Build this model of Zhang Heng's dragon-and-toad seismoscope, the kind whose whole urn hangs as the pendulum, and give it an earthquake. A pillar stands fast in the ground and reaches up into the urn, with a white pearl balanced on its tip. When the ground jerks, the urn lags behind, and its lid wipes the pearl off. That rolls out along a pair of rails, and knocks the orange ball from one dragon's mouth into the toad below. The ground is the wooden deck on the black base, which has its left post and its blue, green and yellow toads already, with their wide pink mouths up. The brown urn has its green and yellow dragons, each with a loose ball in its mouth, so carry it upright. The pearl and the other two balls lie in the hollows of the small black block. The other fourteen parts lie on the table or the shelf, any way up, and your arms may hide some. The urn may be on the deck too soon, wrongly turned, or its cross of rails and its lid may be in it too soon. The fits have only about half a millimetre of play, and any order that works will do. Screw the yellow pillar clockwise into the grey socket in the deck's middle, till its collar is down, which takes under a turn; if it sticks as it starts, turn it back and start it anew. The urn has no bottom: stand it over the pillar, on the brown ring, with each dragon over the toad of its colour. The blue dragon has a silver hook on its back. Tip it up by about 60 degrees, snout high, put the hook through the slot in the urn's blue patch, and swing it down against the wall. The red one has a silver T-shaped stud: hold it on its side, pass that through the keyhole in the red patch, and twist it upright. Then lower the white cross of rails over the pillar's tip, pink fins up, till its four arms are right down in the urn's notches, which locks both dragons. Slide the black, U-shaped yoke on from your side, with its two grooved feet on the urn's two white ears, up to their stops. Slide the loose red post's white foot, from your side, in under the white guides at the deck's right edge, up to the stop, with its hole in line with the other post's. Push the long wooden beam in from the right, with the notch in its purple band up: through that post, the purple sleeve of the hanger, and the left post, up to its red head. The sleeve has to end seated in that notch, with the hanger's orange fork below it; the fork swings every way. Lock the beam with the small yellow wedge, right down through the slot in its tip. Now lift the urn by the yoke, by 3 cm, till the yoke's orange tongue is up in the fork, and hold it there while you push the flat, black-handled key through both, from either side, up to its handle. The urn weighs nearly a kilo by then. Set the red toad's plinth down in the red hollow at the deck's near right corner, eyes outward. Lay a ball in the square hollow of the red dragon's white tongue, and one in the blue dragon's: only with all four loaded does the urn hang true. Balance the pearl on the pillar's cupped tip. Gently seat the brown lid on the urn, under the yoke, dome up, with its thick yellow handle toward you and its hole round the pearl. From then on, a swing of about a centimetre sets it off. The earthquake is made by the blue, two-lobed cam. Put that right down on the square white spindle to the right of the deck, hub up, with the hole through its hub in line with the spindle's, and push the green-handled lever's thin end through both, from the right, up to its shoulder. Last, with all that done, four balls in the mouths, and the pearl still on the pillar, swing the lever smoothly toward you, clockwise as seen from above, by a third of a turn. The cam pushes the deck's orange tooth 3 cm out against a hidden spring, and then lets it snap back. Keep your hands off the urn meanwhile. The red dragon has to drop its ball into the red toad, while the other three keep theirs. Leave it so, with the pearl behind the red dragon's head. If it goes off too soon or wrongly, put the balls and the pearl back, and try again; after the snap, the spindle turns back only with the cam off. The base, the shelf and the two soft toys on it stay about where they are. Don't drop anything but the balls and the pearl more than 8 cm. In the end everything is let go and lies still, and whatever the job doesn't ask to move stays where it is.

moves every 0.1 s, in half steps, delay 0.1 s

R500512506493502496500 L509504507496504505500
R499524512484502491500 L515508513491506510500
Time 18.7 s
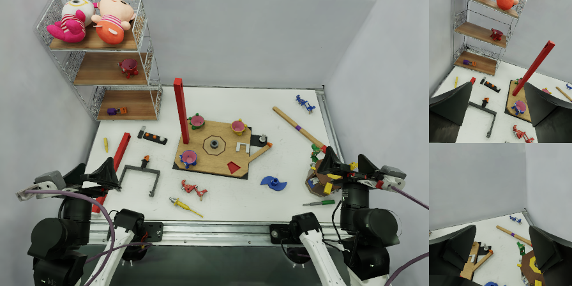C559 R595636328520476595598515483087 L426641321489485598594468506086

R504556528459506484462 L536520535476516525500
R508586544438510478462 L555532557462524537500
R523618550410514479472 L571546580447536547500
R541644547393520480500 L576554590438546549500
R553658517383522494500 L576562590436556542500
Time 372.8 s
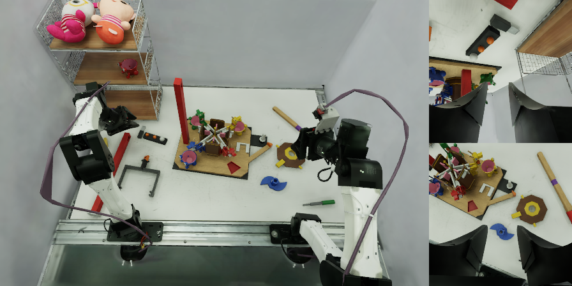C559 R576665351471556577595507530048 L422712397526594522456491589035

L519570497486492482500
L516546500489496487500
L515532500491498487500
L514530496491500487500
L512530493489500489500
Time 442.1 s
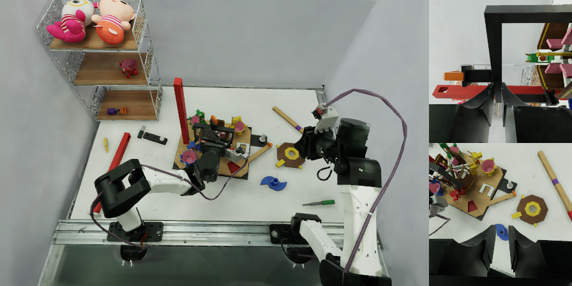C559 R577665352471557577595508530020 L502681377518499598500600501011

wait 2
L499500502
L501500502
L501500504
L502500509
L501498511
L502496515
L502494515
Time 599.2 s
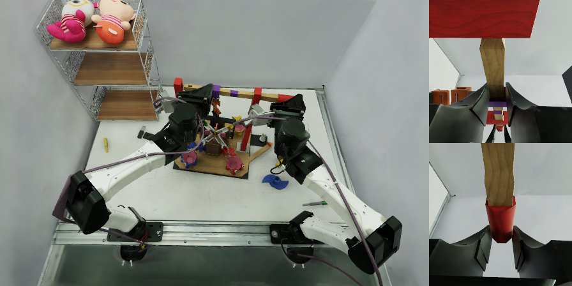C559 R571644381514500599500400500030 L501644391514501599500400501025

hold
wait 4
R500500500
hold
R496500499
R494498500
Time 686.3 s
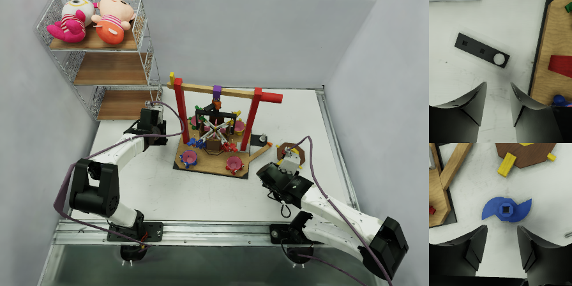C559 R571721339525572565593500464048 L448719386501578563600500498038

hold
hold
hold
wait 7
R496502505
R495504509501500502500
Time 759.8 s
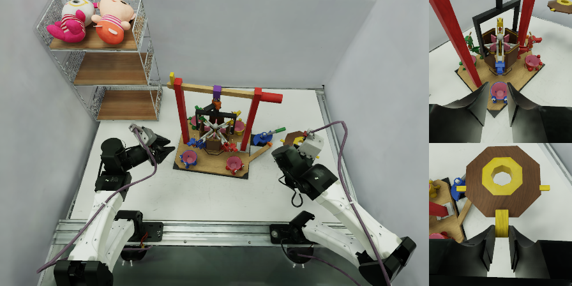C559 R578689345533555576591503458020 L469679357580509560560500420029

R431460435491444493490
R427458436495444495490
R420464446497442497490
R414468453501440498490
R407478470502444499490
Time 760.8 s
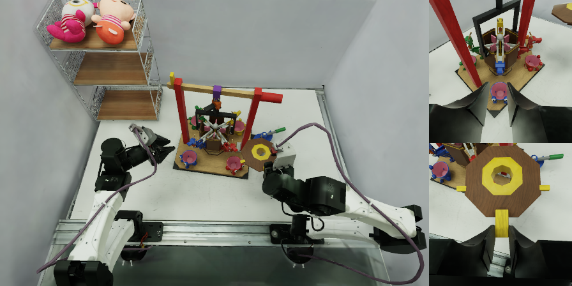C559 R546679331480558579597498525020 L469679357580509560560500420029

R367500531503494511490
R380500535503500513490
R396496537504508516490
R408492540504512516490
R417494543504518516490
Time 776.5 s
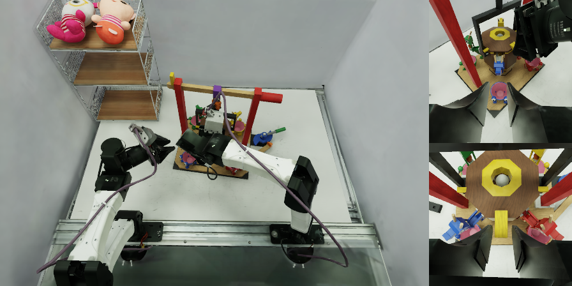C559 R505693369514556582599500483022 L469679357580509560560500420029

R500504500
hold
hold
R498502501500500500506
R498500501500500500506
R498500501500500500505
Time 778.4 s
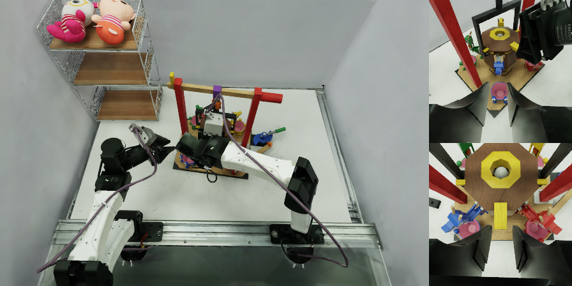C559 R505692364514558581599499484033 L469679357580509560560500420029

R520434435501494498500
R534430433501486496500
R564432429500474494500
R588438425498462491500
R615462424498454485500
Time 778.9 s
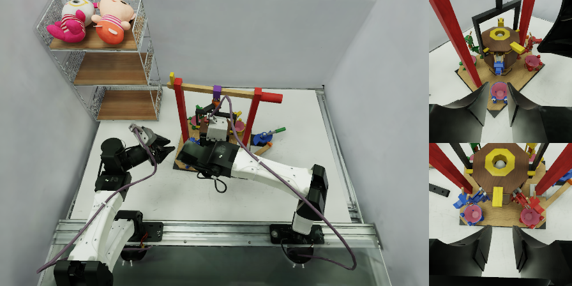C559 R511680352506557582600500493033 L469679357580509560560500420029

R615480431496450484500
R615508447493456481500
R612528465490462476500
R616546485487476471500
R623556497484486467500
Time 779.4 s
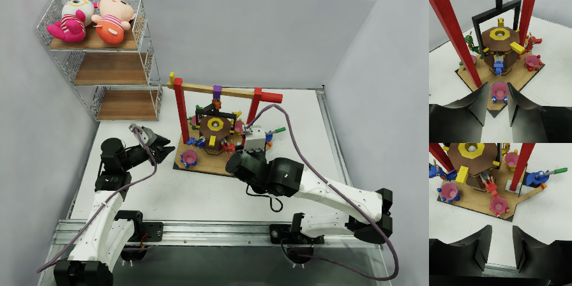C559 R538677342493557582599492514033 L469679357580509560560500420029

R623560497481488465500
R624564489477488464500
R618570487468480458500
R611574490460472449500
R604576500447458444500
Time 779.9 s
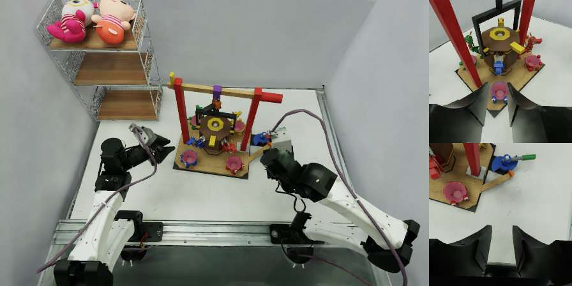C559 R566685342506565576595474514033 L469679357580509560560500420029

R597578511436446440500
R595574516429436451500
R592574520426428460500
R581556531433420473500
R565534543441414481500
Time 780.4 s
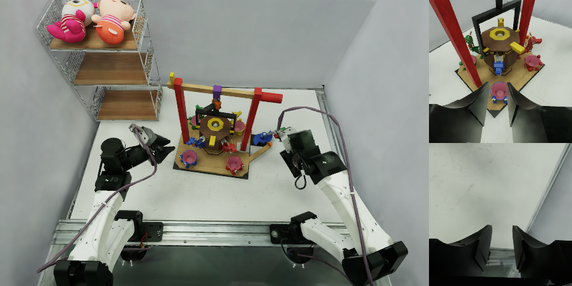C559 R591696346519586548579458545033 L469679357580509560560500420029

R537502575451408488500
R519480601461404491500
R508482621464402494500
R506494624464402494500
R508512621466406497500
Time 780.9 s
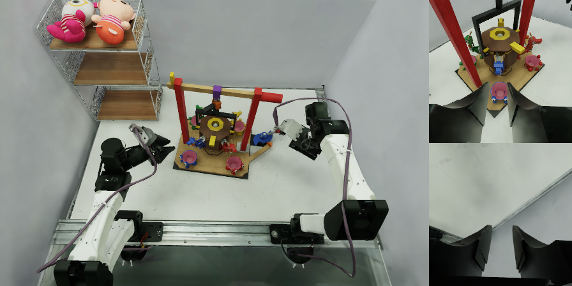C559 R600693365511594531543467584033 L469679357580509560560500420029

R508524619466408501500
R501540606468418503500
R493548598469424506500
R472556577471436506500
R455558562473446509500
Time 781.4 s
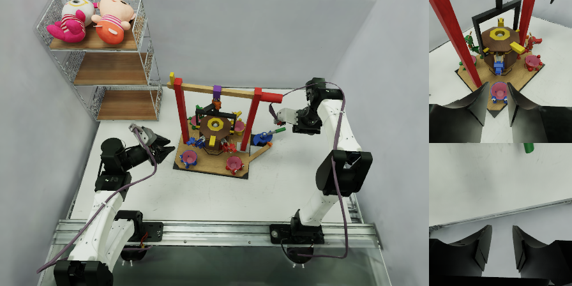C559 R603698390506598519499482598033 L469679357580509560560500420029

R441560548474452509500
R427560544474456509500
R420562542474458509500
R422562542475460508500
R434564535477468508500
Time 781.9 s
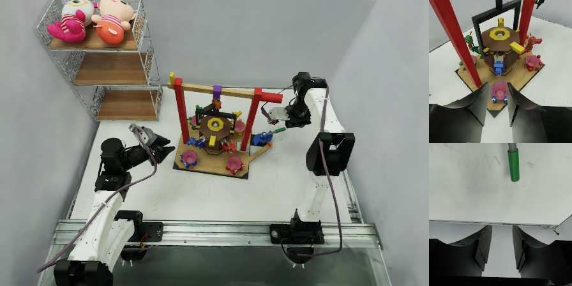C559 R595706402504599510475491597033 L469679357580509560560500420029

R444566528479474507500
R458564509483482508500
R468562495485488508500
R475552487487492509500
R479548486487494509500
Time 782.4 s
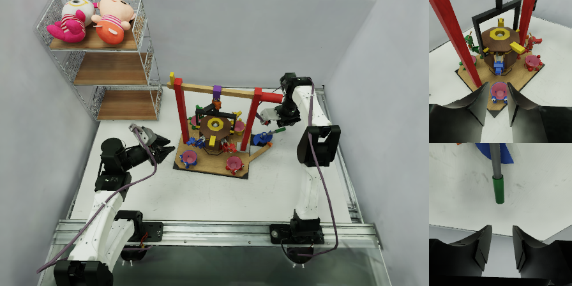C559 R590714407504600505466497594033 L469679357580509560560500420029

R479538488489496509500
R479532488489496509500
R479532488489496509500
R479532486489496509500
R479532486489496509500
R479532486489496509500
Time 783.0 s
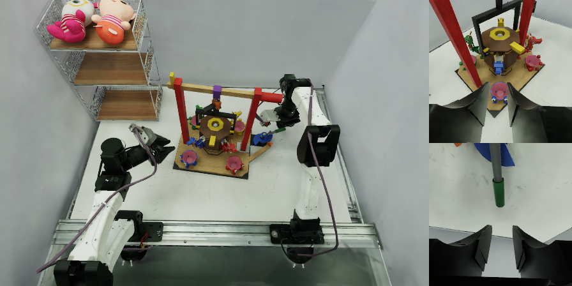C559 R590715407504600505466497594033 L469679357580509560560500420029

R481528486490496507500
R484522491492498506500
R488514492495498505500
R495506495
R499498496
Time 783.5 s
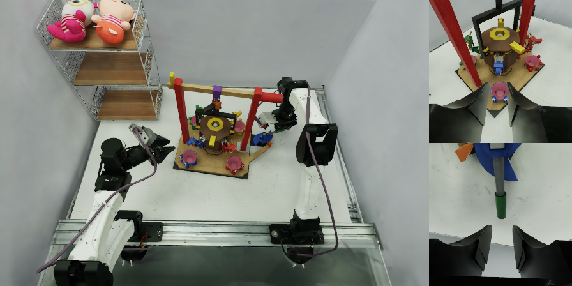C559 R588719405500600500464500593033 L469679357580509560560500420029

R502496499
R502496499
R502496499
R502496501
R502496501
R502496501
R504496501
R502496501
R502496501
R501500502
R501504504
R500518506502500501500
R500534506
R499546502
R499548504500498500500
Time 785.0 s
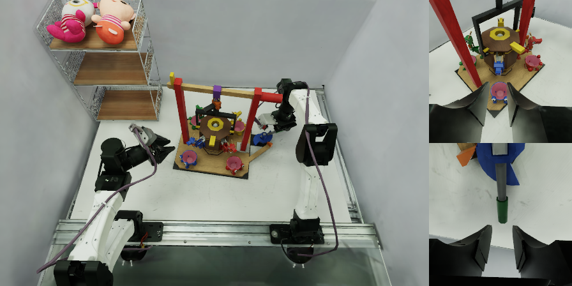C559 R588723404500600499464501593033 L469679357580509560560500420029

R500536506
R499524510
R500518508
R500512508
R500506508
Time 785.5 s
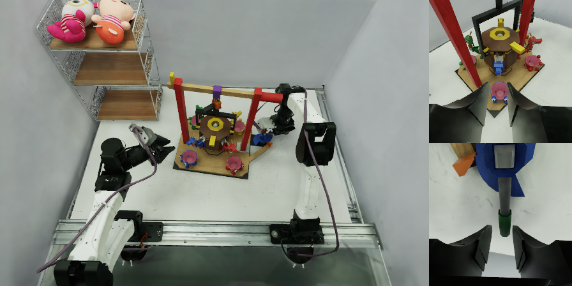C559 R588727404500600499463501593033 L469679357580509560560500420029

R500506506
R499506504
R499506504
R499506504
R499504502
hold
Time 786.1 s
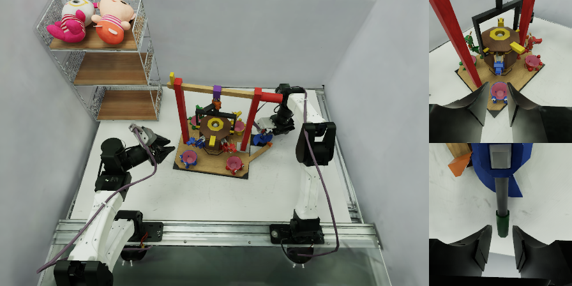C559 R588728405500600500463500593033 L469679357580509560560500420029

hold
hold
hold
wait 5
R500502500498500499486
R500502500498500499486
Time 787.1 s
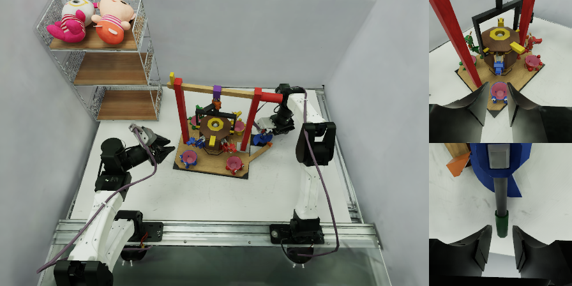C559 R588728405500600500463500593030 L469679357580509560560500420029

R501502498498504499489
R501498498
R504494495500510500500
R504492493500516500500
R506494485500524500500
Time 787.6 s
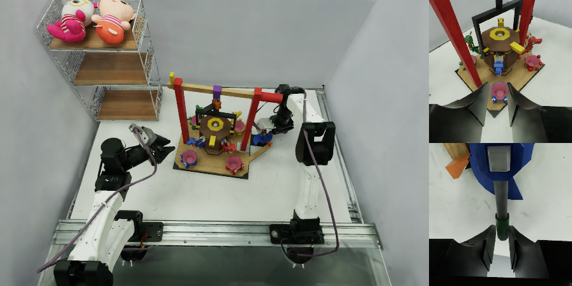C559 R588729405500600499465501594020 L469679357580509560560500420029

R507494481500528500500
R510494474498532499500
R510490472498534499500
R509484469500538500500
R509482461498542499500
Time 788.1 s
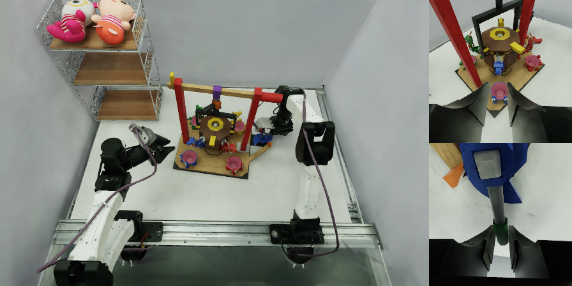C559 R588731403500600499478501598020 L469679357580509560560500420029

R510480451494546498500
R508480442492550500500
R508482434487554501500
R505482431487556501500
R499482429487556503500
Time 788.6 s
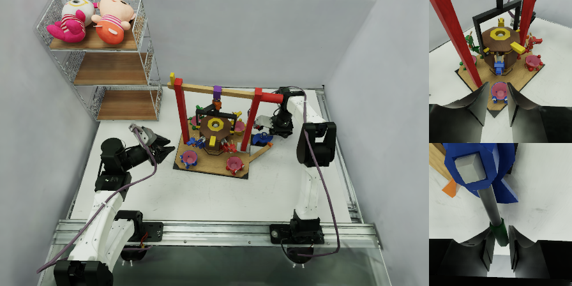C559 R589730399500600500501500600020 L469679357580509560560500420029

R495482428489558503500
R491480429488558505500
R487482430488558507500
R482480431488558507500
R478480431487558509500
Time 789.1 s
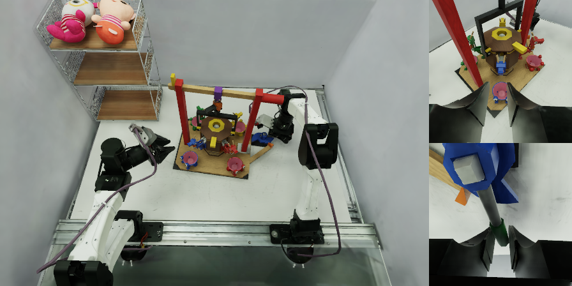C559 R589730392501600497528503596020 L469679357580509560560500420029

R473480434489558509500
R470480436489558509500
R464480436489560511500
R461480439490558512500
R458480442490558512500
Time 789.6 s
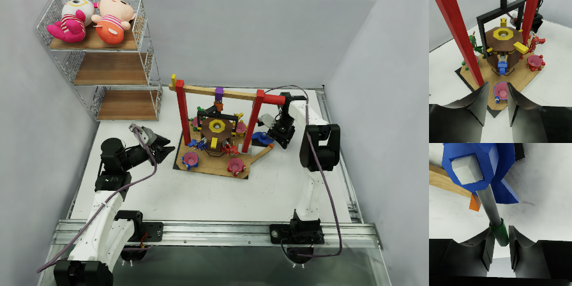C559 R587730386498600495554506584021 L469679357580509560560500420029

R455480446492558512500
R451480447492558514500
R448480450494558515500
R444480455494558515500
R442480457494558515500
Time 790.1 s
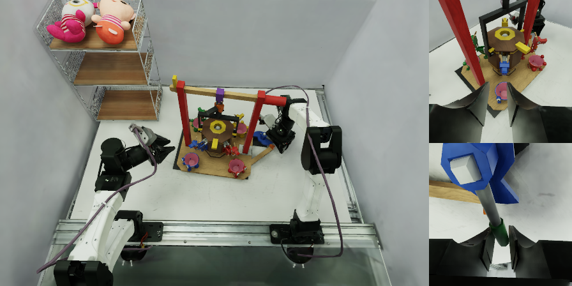C559 R583730380495600494576507565021 L469679357580509560560500420029

R437480459493558517500
R435480465495558517500
R434480469497558518500
R431480472499558518500
R427480477498558520500
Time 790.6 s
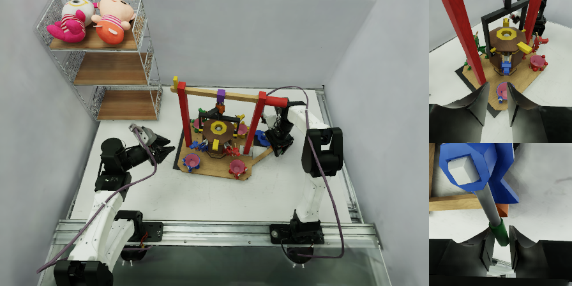C559 R578730375493600494591509541021 L469679357580509560560500420029

R426480481500558521500
R425480485500558521500
R424480489502558521500
R423480493502558521500
R426480498504556522500
